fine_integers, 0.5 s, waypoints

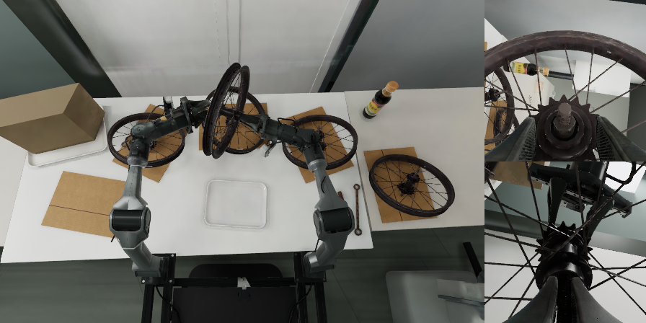R 446 -42 382, 40 92 -2, -15 9 99, 9. L 487 83 383, 47 -87 -12, 15 -5 99, 45. Camera 0 -10 1193, 34 -2 -94, -3 -100 1
44563,-4154,38164,2396,19821,18757,934,48734,8316,38297,16215,5051,2914,4450

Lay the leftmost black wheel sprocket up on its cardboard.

44566,-4158,38164,2397,19820,18756,0,49734,6983,38107,16156,5266,2984,0
